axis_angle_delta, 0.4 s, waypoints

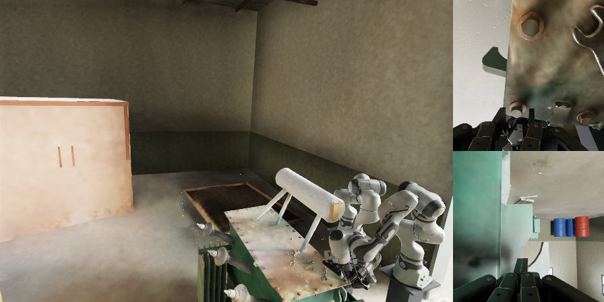R 448 210 -45, 94 28 -21, -29 96 1, 3. L 455 211 21, -36 -5 -93, 14 -99 0, 32. Camera 1491 1113 1097, -31 -92 -26, -95 32 0

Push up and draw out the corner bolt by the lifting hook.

right position: 0.0 0.0 0.4; rotation: -0.61 0.72 0.34 0.4; gripper: 0.3
left position: -0.1 0.0 -0.2; rotation: 0.36 0.93 0.02 0.3; gripper: 0.0
